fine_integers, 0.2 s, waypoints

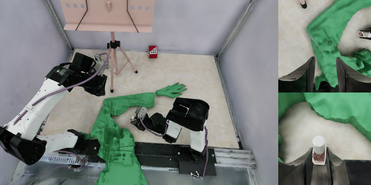R 165 32 24, 38 89 -26, 92 -40 0, 22. L 233 195 225, 46 -32 -83, -45 -89 10, 38. Camera -157 -11 860, 52 2 -85, 6 -100 1
16511,3209,2356,-17319,-11372,-13233,2161,23282,19510,22520,27405,-6059,7954,3814

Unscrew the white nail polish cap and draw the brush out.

16646,3117,3587,-17313,-11374,-13227,1094,23281,19510,22518,27405,-6058,7954,3784
